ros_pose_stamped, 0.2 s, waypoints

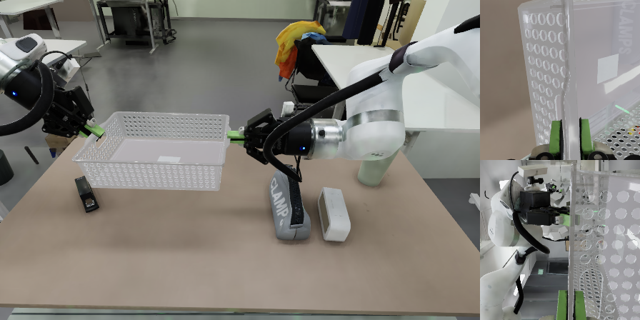R 425 12 242, 2 100 0, -6 1 -100, 4. L 425 310 242, -5 -70 -72, 3 -72 70, 13. Camera -62 3 566, 78 -1 -62, 0 -100 2
right_pose: {position: {x: 0.4254, y: 0.0124, z: 0.2418}, orientation: {x: -0.705, y: 0.027, z: 0.014, w: 0.708}}
right_gripper: {position: 0.0039}
left_pose: {position: {x: 0.4249, y: 0.3097, z: 0.2418}, orientation: {x: 0.926, y: 0.004, z: -0.026, w: 0.377}}
left_gripper: {position: 0.0128}

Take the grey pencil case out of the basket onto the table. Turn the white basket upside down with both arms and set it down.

right_pose: {position: {x: 0.4271, y: 0.0104, z: 0.2421}, orientation: {x: -0.703, y: 0.062, z: 0.055, w: 0.706}}
right_gripper: {position: 0.0002}
left_pose: {position: {x: 0.4262, y: 0.3072, z: 0.2430}, orientation: {x: 0.905, y: 0.033, z: -0.077, w: 0.418}}
left_gripper: {position: 0.0000}
